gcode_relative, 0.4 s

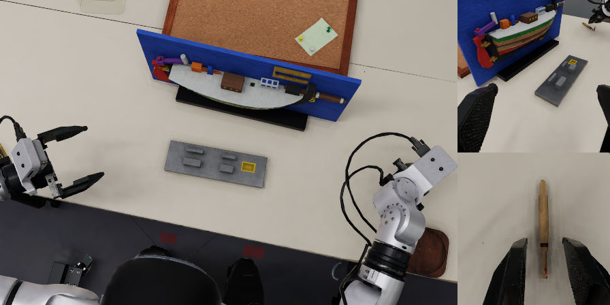R 353 -368 37, 54 -46 -71, -64 -77 1, 30. L 246 216 160, 58 -79 -21, -80 -60 0, 81. Camera 82 -54 940, 26 5 -96, 20 -98 0

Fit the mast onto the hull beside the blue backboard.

T1 G91 G1 X-0.4 Y-0.3 Z0.2 A0.0 B0.0 C0.0 S30.2
T2 G91 G1 X0.0 Y0.0 Z0.0 A0.0 B0.0 C0.0 S81.7
